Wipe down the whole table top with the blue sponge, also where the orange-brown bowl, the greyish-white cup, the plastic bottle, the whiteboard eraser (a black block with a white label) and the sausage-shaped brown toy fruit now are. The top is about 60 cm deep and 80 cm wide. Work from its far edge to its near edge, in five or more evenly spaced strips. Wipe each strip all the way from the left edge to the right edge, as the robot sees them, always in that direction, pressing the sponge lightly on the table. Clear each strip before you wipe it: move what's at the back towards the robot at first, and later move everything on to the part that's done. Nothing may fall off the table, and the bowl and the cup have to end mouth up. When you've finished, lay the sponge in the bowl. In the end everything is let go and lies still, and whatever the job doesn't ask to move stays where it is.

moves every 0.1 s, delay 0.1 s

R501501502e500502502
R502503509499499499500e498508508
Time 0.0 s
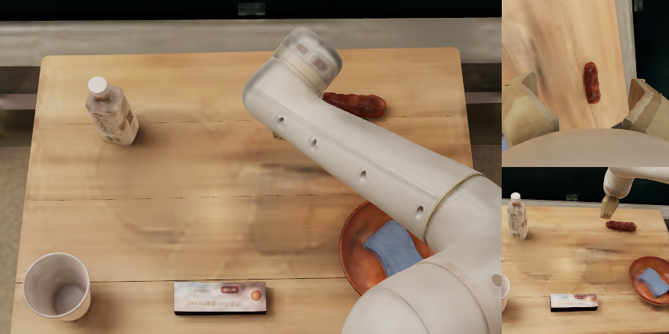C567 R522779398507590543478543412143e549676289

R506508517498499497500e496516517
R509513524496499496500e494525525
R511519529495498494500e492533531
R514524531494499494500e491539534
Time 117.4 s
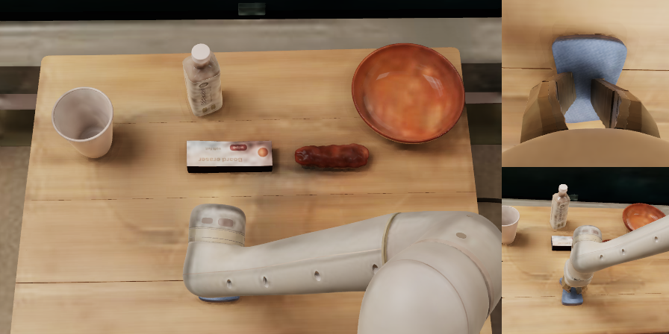C567 R495831343497598519600502504062e554693298

R579504499499508498500
R578504497499507498500
R578504497499507499500
R579504497499508499500e536500470
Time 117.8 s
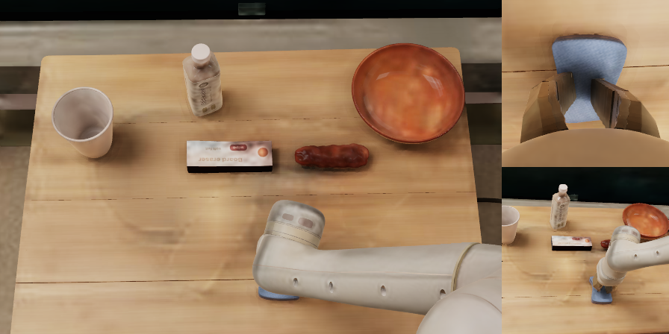C567 R525831343499598518600502497062e569691286

R579504497499508498500
R577505496499508499500
R576505496499508499500
R576505495499508499500
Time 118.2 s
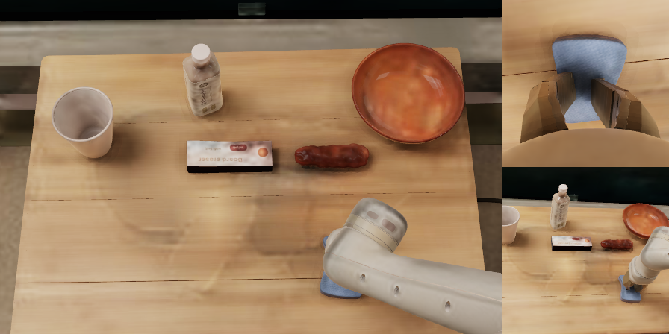C567 R552831345501598519599501489062e580691276

R575506495499507499500
R575506495499507499500
R575506494499508499500
R573506493499508499500
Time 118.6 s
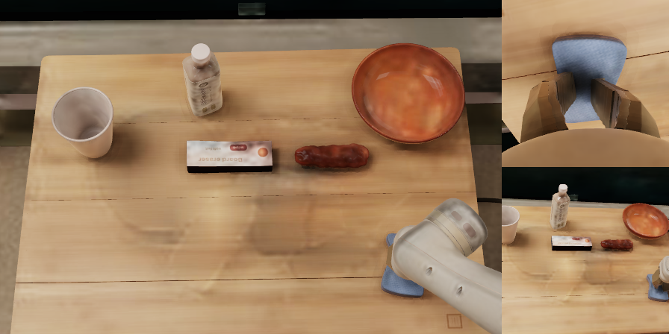C567 R579831345503598519598501481062e588693268

R572506493499507500500
R555504493499506500500
R540503492499505499500
R520503494
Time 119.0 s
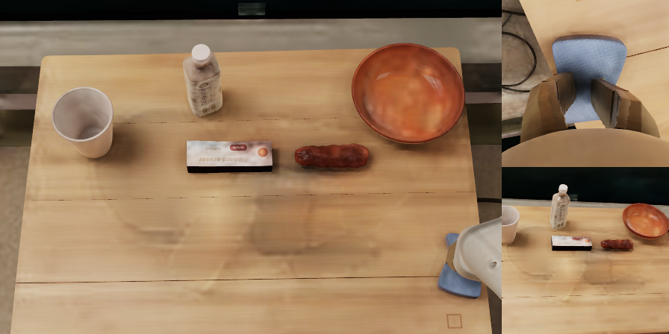C567 R599831345504598519597501475062e593696263

R510503495
R503503496
R503502496
R503502496
R502502497
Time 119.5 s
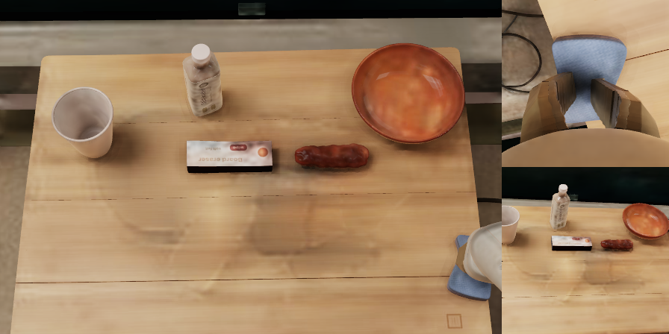C567 R602831344505598518597500474062e594696263

R501502498
R501501498
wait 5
R495492499
R490485499
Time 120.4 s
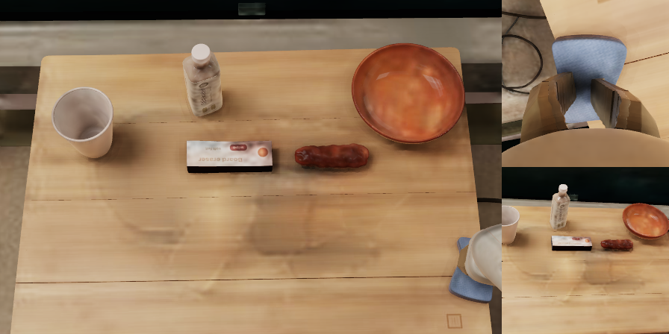C567 R602831343505598517596500474062e593695262

R468480498500497501500
R448479496500495500500
R434484495501494500500
R430488496501493500500
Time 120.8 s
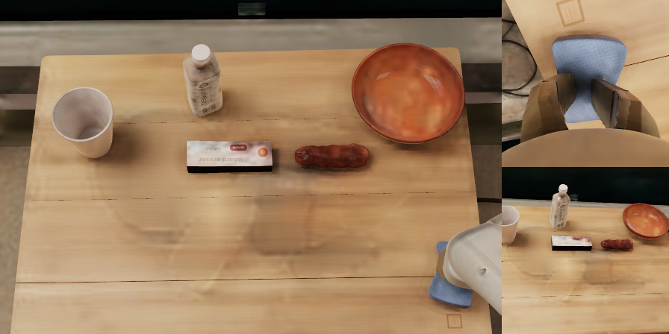C567 R585825339504599517597500477062e589689262

R429493495501492500500
R428495495501492500500
R427496494501492500500
R427496494501493500500
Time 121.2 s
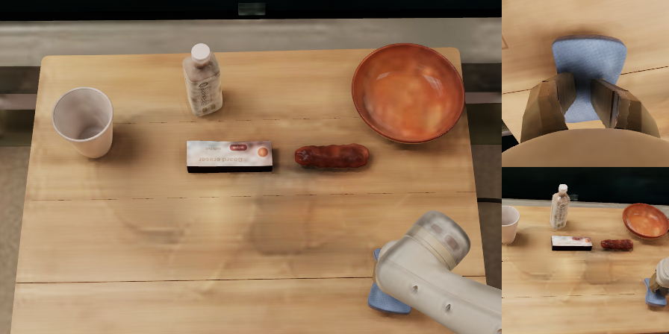C567 R562824336503599517599500483062e583684265

R427496494501493500500
R427497493501492501500
R426497493500492501500
R427497492500492500500
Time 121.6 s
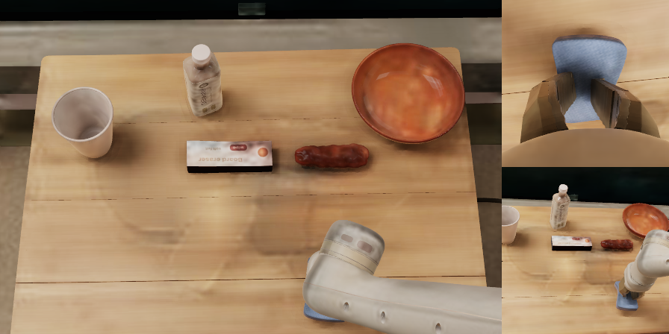C567 R531824332501599517600500491062e573683275

R426498492501492500500
R426498491501492501500
R425498491500492501500
R426499490500492500500
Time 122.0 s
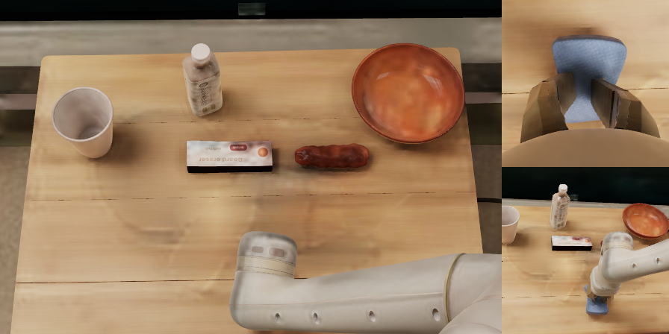C567 R508823329500598518600500499062e563684285

R425500489500492501500
R424499489500493501500e459515533
R424499490500493501500
R423499488500493501500
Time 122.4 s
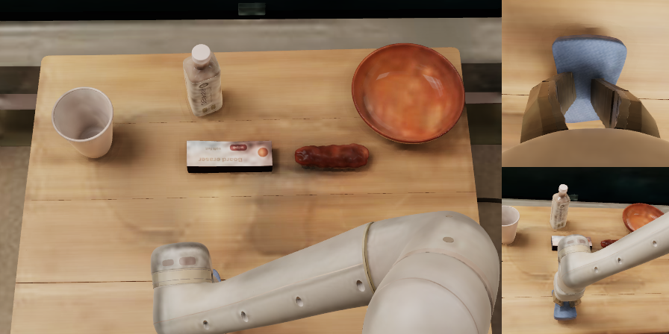C567 R477823325499598518600499507062e545689298

R425500488500493501500
R424499487500492501500
R425499487500493501500
R424499486500493501500
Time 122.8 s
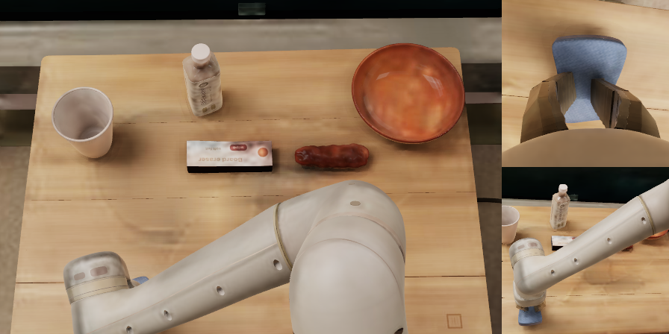C567 R450823321498598518599499515062e525695308

R425502486500493501500
R425503486499493501500
R432508487499494500500
R438511487500494500500
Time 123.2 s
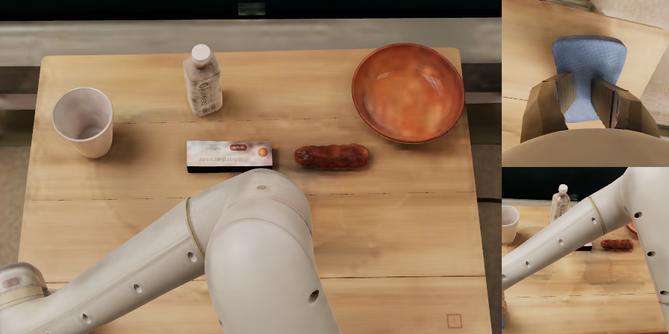C567 R423824317496598517597500523062e504701314

R456515490500495500500
R471515492500497501500
R486513497
R491509497
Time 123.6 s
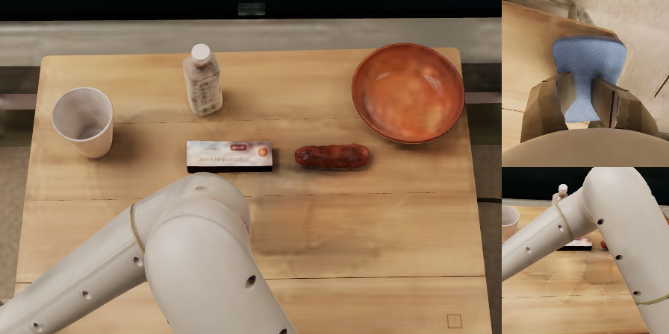C567 R411829315495598518596500527062e492706316

R495505499
R495501499
R496499499
R496499499
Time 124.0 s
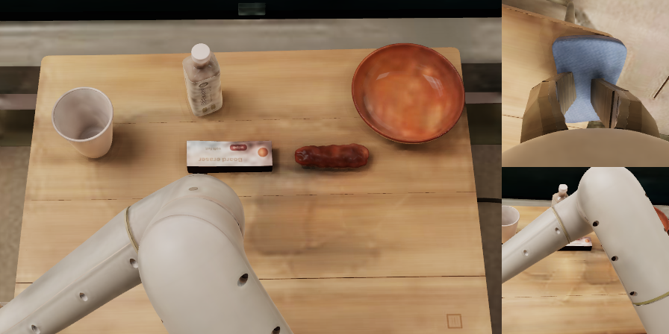C567 R411831314495598518596500527062e490708316

R496499499
R496499499
R496499500
R498500500
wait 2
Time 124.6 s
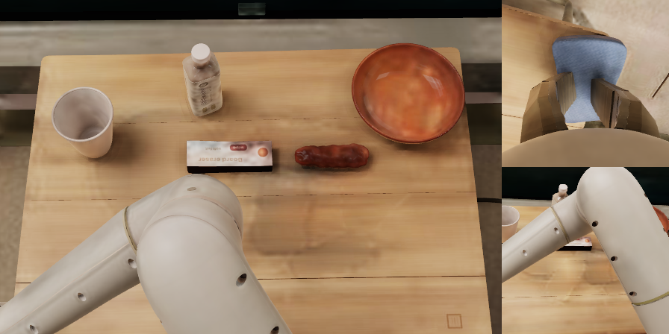C567 R410831314495598518596500527062e491708316

hold
R510503500
R519505500500501500500
R543504502500504499500
R561502503500505499500
R574502505500506498500
